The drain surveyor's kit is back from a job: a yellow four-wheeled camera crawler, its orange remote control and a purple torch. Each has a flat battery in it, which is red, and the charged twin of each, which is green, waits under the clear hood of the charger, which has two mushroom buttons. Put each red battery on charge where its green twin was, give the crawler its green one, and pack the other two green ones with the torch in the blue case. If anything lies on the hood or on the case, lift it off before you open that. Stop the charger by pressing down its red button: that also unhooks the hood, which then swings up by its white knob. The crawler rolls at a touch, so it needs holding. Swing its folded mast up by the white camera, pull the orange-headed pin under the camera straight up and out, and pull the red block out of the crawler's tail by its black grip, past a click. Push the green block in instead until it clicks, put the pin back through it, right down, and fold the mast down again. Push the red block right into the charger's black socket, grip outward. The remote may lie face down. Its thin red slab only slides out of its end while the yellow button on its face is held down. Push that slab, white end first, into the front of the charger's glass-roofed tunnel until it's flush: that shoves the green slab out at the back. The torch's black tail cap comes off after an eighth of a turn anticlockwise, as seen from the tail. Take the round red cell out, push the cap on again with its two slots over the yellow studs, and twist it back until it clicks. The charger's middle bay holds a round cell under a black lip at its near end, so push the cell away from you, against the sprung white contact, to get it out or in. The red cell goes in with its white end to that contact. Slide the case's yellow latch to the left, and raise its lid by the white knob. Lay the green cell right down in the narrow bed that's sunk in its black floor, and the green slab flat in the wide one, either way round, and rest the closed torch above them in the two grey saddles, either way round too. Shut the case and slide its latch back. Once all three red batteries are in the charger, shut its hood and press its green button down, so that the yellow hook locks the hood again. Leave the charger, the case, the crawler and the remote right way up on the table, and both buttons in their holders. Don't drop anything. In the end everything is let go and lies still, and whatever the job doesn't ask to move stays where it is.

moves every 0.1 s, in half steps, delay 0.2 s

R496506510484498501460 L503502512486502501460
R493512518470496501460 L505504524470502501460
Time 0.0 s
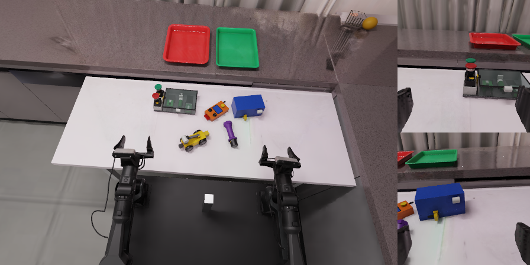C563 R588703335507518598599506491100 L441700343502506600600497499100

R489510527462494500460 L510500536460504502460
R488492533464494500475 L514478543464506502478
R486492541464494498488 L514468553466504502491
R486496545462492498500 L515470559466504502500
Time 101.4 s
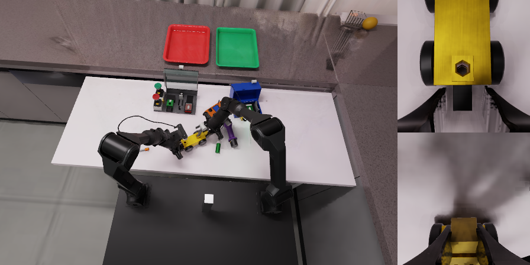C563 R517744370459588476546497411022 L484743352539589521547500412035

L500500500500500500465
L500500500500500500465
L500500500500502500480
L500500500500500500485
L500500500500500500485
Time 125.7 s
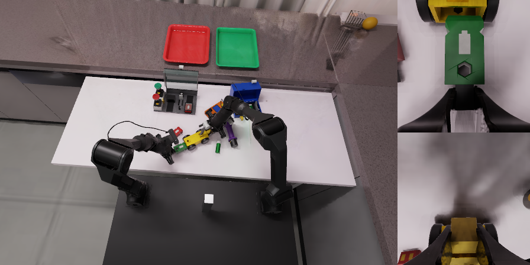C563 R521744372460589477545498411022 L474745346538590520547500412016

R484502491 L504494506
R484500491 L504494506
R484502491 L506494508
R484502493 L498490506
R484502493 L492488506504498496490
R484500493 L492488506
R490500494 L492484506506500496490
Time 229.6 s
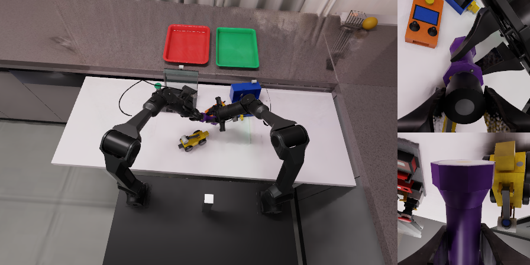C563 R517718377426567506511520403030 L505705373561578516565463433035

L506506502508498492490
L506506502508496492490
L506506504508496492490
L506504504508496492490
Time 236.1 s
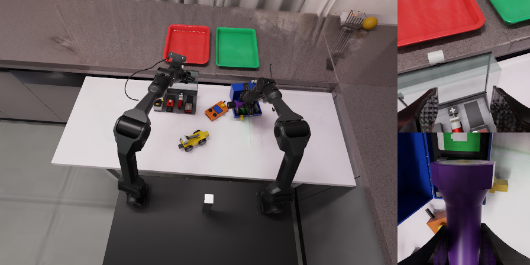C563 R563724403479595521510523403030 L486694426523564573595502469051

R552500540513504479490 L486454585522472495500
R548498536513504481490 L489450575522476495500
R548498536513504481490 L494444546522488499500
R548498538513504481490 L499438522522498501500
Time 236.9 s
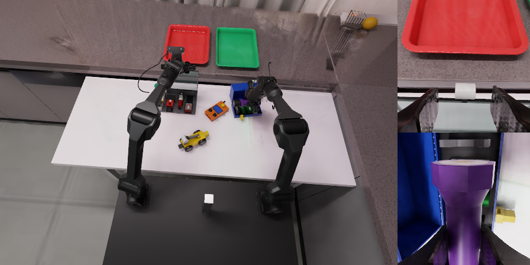C563 R571726407490597523509524403030 L482699441506565576600497494051

R529492525513500487490 L504436508522506503500
R525490525514500489490 L504446506518504501500
R525490525514500489490 L504488506512504499500
R525490525514500489490 L504526506
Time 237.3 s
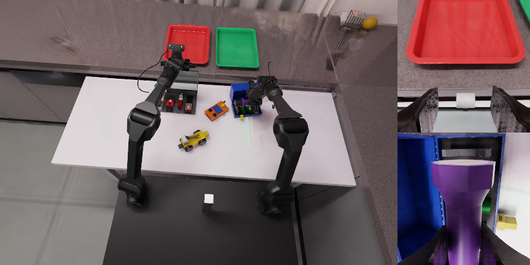C563 R573726408492597523509524403030 L483693442506560580600500493051

R521492523512500489490 L502542504
R515494517508500494490 L498548506
R507494512506500498490 L498546510
R502496508 L499544512
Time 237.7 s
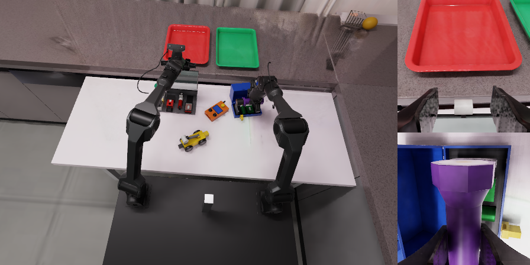C563 R575726410495596526510526404030 L483693443507556583600500491051

R500496504 L496546510
L494544508
L494540506
L496540506
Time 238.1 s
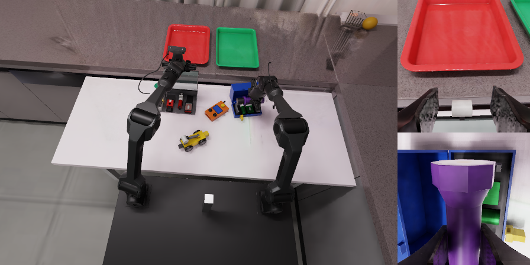C563 R576726411496596528510528405030 L484697445508555583600500491051

L496540506
L494540506
L494534504
L494528502
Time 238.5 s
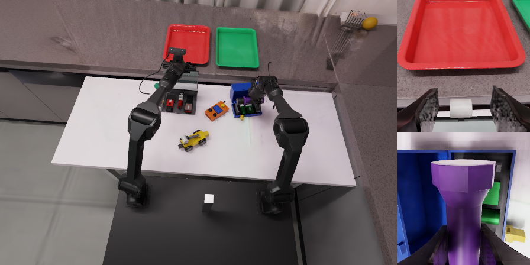C563 R576726411496596528510528405030 L484699445508554583600500490051

L492526502
L492524502
L492524502
L492520500
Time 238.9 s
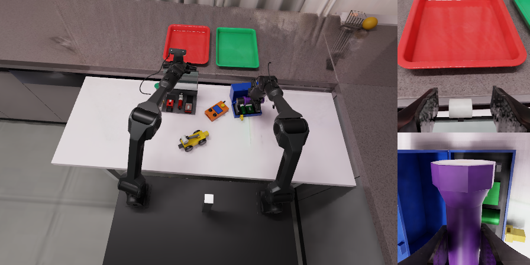C563 R576726411496596528510528405030 L484701446508555583600500490051

L494512500
L498506500
hold
hold
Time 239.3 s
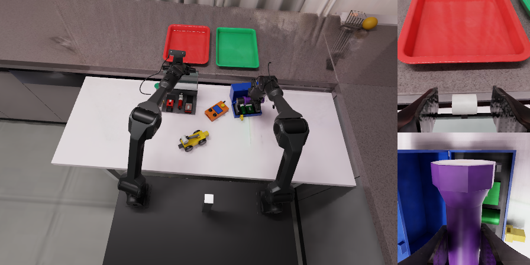C563 R576725411496596528511529405030 L483703446507556582600501491051

hold
R498520502 L500496494
R496538504500500498490 L498494490498498498500
R496536502 L498492490
R496544500 L498486492
R498544498 L500484494
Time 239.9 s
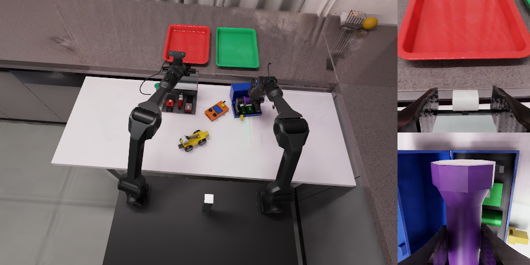C563 R576727412496595530511530405030 L483705445507557582600500491051

R498540498 L500484494
R498538498 L500486496
R498534498 L500486496
R498532498 L500488496
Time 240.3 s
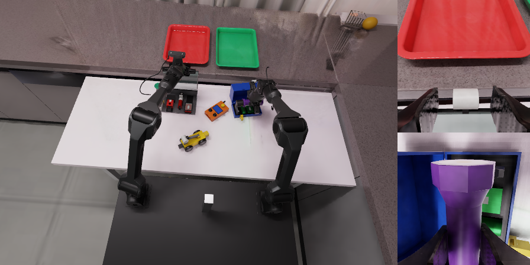C563 R576731412497595530511530405030 L483705445507557582600500491051

R496530498 L500494496
R496530498
R498532496
R498530496
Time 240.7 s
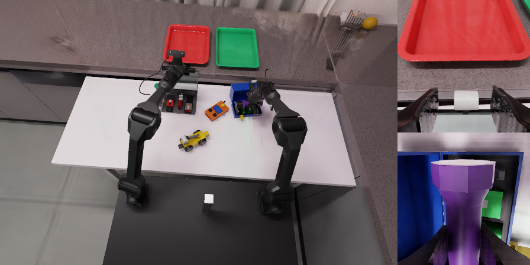C563 R576735412497595530511530405030 L483703445507557582600500492051

R498524496
R498518496
R498514496
R496514496
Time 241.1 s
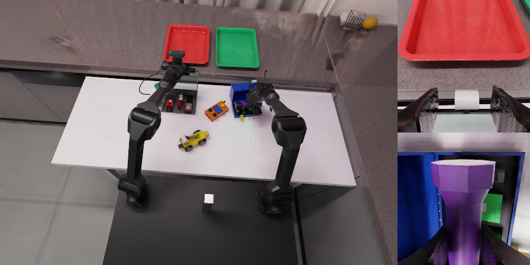C563 R576737412497595530511530405030 L483703445507557582600500492051

R496512496
R498512496
R498512496
R498508498
R498504498
hold
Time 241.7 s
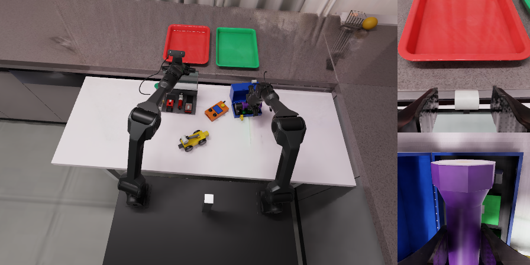C563 R576738411497596529510529405030 L483703445507557582600500492051

hold
hold
R500500500498498500517 L500500500500502500467
R500500500498498500517 L502502500500502500467
R500500500500498500514 L504500500500502502481
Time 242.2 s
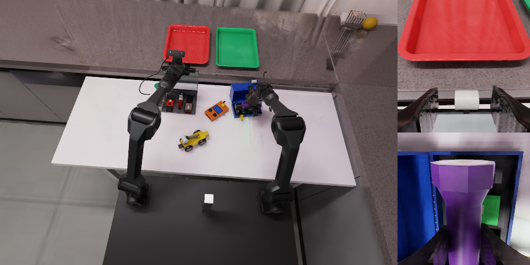C563 R576739411497596529510529405030 L483703445507557582600500492051

L500500502
R500474494
R500448490
R502422490502496498500 L499496474494502502506
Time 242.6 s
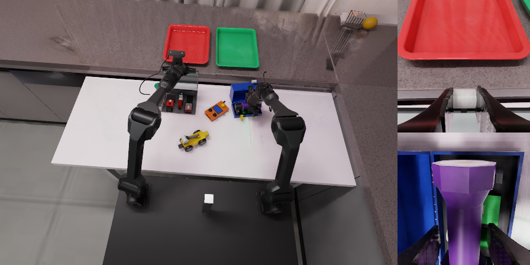C563 R576739411497596529511529405045 L483703444507557582600499492022

R502406494504490494500 L497494446488502503500
R502428496502490494500 L496496448488500503500
R504432504505480488500 L493502442488500503500
R506428510507472482500 L493506434486500503500
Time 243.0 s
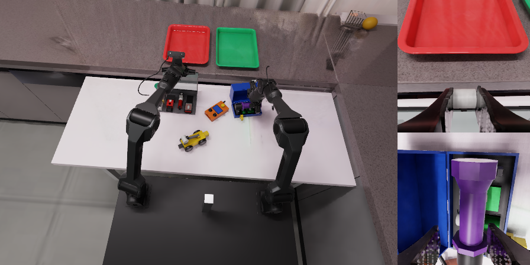C563 R576727411497595530514530406045 L483702440507560580600499492022

R506442510507476484500 L493508446488500503500
R507436514509472482500 L493516442486500503500
R509432516509468480500 L493524434484500503500
R511440522511462475500 L492536424480500503500
